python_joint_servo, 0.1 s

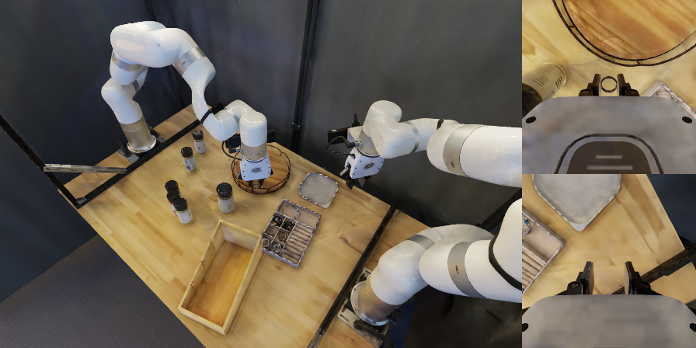R joints 156 26 -205 30 -15 53 1, 249 -329 170, 0 0 -100, 80 -61 0, 37. L joints 26 32 -22 81 15 51 -140, 84 -40 98, 0 1 -100, 75 -66 0, 21. Camera -386 -436 895, 50 40 -77, 62 -79 0
right.servo_j([2.726, 0.450, -3.584, 0.519, -0.268, 0.927, 0.010])
right.gripper.move(0.037)
left.servo_j([0.458, 0.553, -0.388, 1.422, 0.255, 0.895, -2.437])
left.gripper.move(0.021)

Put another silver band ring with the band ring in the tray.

left.servo_j([0.328, 0.748, -0.353, 1.709, 0.284, 0.980, -2.496])
left.gripper.move(0.013)
